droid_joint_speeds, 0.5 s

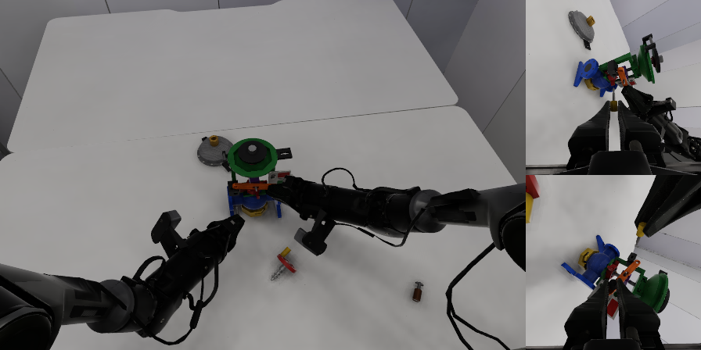R joints 23 116 -54 -44 -38 -86, 407 -24 104, 55 71 -44, -2 53 85, 10. L joints -35 106 -30 6 -52 -69, 346 60 107, 73 -58 -35, 2 -50 87, 10. Camera 14 44 688, 60 -6 -80, -10 -99 0

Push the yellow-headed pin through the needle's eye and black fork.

[0.05, -0.07, -0.05, -0.08, 0.23, 0.04, 1.00, 0.00, 0.00, 0.00, 0.00, 0.00, 0.00, 1.00]
